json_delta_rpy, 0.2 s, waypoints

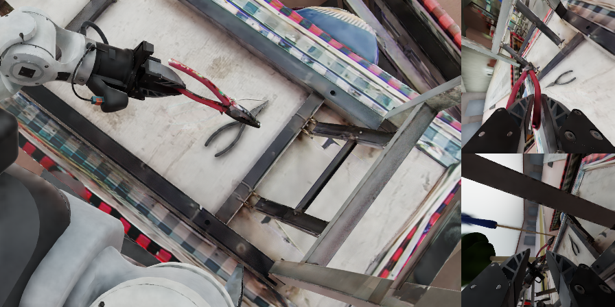R 90 -219 830, 98 21 -5, -3 -11 -99, 28. L 330 19 757, 33 -77 -55, -51 35 -78, 13. Camera 51 -234 1721, 22 11 -97, 47 -88 0

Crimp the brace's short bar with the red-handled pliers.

{"right": {"position": {"x": 15.1, "y": 17.4, "z": 4.3}, "rotation": {"roll": 5.1, "pitch": 1.3, "yaw": -2.0}, "grip": 0.34}, "left": {"position": {"x": -3.9, "y": -15.7, "z": 14.2}, "rotation": {"roll": 1.2, "pitch": -4.2, "yaw": -3.0}, "grip": 0.00}}
